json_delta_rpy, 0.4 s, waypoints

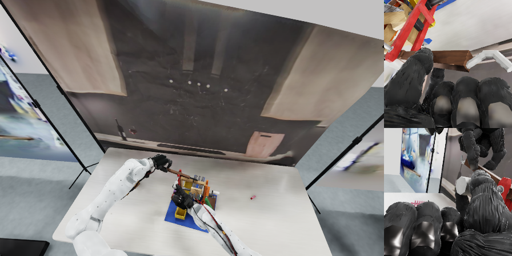R 439 71 303, 78 37 50, -11 -70 70, 15, tips -1 -125 182, -6 -160 180, -4 -125 121, 9 -127 111, 20 -126 101. L 527 122 327, -19 -63 -75, 98 -17 -10, 10, tips 8 129 181, 1 159 180, 1 125 124, 13 124 111, 23 124 101. Camera -57 -39 1274, 71 3 -71, 5 -100 1

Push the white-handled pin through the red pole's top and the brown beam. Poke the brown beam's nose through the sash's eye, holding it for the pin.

{"right": {"position": {"x": 13.4, "y": -2.9, "z": 0.0}, "grip": 0.00, "index": {"index_x": -0.4, "index_y": -0.8, "index_z": 0.4}, "little": {"little_x": -0.1, "little_y": 0.0, "little_z": -0.2}}, "left": {"position": {"x": 1.2, "y": 0.1, "z": -0.3}, "rotation": {"roll": -0.4, "pitch": 0.4, "yaw": -0.5}, "grip": 0.00, "thumb": {"thumb_x": -0.3, "thumb_y": 0.1, "thumb_z": 0.1}, "index": {"index_x": -0.2, "index_y": 0.4, "index_z": 0.3}, "middle": {"middle_x": 0.0, "middle_y": 0.0, "middle_z": 0.1}, "little": {"little_x": 0.1, "little_y": 0.0, "little_z": 0.1}}}
